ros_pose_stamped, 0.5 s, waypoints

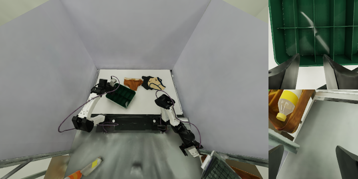R -260 -484 118, -84 -46 -29, -37 88 -31, 91. L 271 222 204, 56 -33 -76, -50 -87 1, 42. Camera -164 -13 964, 52 1 -86, 0 -100 -1
right_pose: {position: {x: -0.2597, y: -0.4840, z: 0.1185}, orientation: {x: 0.070, y: -0.801, z: 0.239, w: 0.545}}
right_gripper: {position: 0.0912}
left_pose: {position: {x: 0.2711, y: 0.2216, z: 0.2040}, orientation: {x: 0.907, y: -0.241, z: 0.333, w: 0.093}}
left_gripper: {position: 0.0423}

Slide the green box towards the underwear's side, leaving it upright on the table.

right_pose: {position: {x: -0.2950, y: -0.4900, z: 0.1484}, orientation: {x: -0.001, y: -0.771, z: 0.260, w: 0.582}}
left_pose: {position: {x: 0.2710, y: 0.2216, z: 0.2038}, orientation: {x: 0.907, y: -0.241, z: 0.334, w: 0.093}}
left_gripper: {position: 0.0418}
